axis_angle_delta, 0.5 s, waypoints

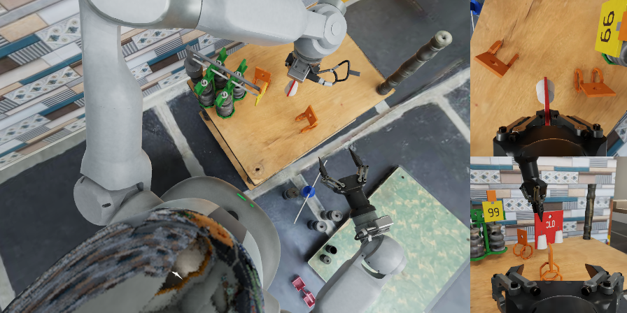R 458 -100 499, 52 84 -17, 85 -53 -1, 97. L 566 140 531, 24 7 -97, -24 97 2, 6. Camera 128 8 1257, 16 14 -98, 67 -75 0

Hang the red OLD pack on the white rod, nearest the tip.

right position: 0.0 0.0 0.0; rotation: -0.75 -0.44 -0.50 0.1
left position: -8.5 -1.9 4.3; rotation: 0.49 0.00 -0.87 2.9; gripper: 0.0
